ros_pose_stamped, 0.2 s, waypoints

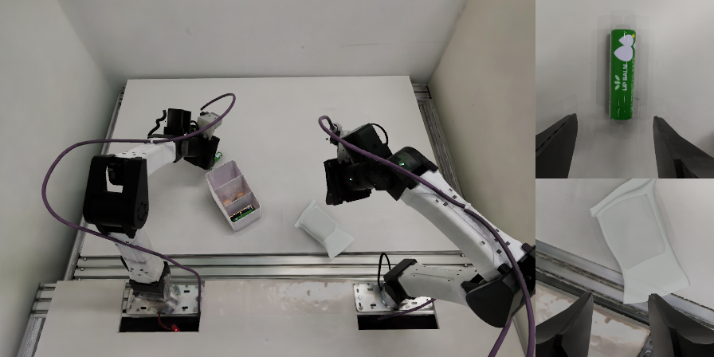R 198 -142 204, 38 32 -87, 32 -93 -20, 38. L 414 218 58, 52 -34 -78, -54 -84 1, 50. Camera -175 21 939, 50 0 -86, -1 -100 -1
right_pose: {position: {x: 0.1976, y: -0.1420, z: 0.2044}, orientation: {x: -0.957, y: -0.134, z: -0.219, w: 0.137}}
right_gripper: {position: 0.0377}
left_pose: {position: {x: 0.4141, y: 0.2178, z: 0.0581}, orientation: {x: 0.907, y: -0.263, z: 0.316, w: 0.096}}
left_gripper: {position: 0.0496}

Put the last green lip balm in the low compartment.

right_pose: {position: {x: 0.1976, y: -0.1420, z: 0.2044}, orientation: {x: -0.957, y: -0.137, z: -0.216, w: 0.137}}
right_gripper: {position: 0.0374}
left_pose: {position: {x: 0.4166, y: 0.2132, z: 0.0287}, orientation: {x: 0.908, y: -0.261, z: 0.314, w: 0.098}}
left_gripper: {position: 0.0492}
